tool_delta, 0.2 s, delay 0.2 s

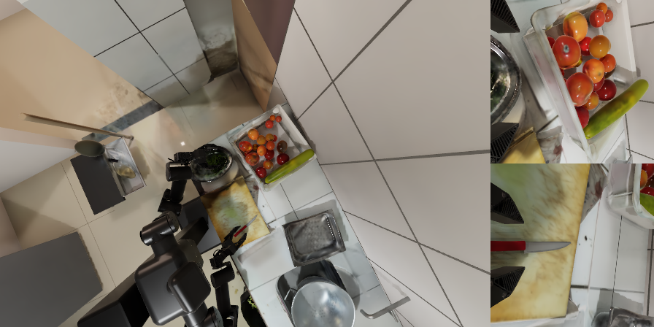R -21 1295 -368, 59 62 51, 66 0 -75, 54. L -153 1196 109, 81 58 6, 9 -2 -100, 103. Camera 1339, 0 100 6, 100 0 0

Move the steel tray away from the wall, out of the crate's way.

R555553481505500472501
